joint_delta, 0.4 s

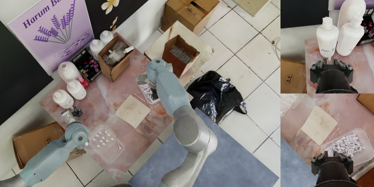R joints -131 -36 65 61 41 -14 -64, 481 -515 41, -10 4 -99, 92 -39 -11, 21. L joints -7 -89 59 -70 -113 5 -75, 621 -102 23, 64 5 -77, 8 -100 0, 25. Camera 213 -298 1233, 26 -13 -96, -44 -90 0

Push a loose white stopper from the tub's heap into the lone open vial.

R489499503499505502510499 L489494522519484492519500
